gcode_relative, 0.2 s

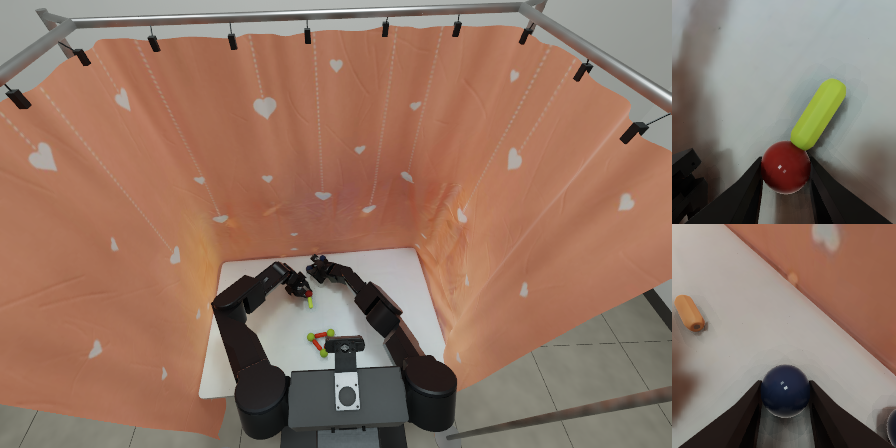R 601 131 20, 44 74 -51, 86 -51 0, 33. L 475 141 26, -22 -59 -77, -65 68 -34, 33. Camera -117 26 1252, 63 -2 -78, -3 -100 -1

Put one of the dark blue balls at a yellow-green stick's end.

T1 G91 G1 X-3.4 Y-3.8 Z11.9 A-0.5 B0.2 C-0.5 S23.7
T2 G91 G1 X0.0 Y0.0 Z0.0 A0.0 B0.0 C0.0 S26.1
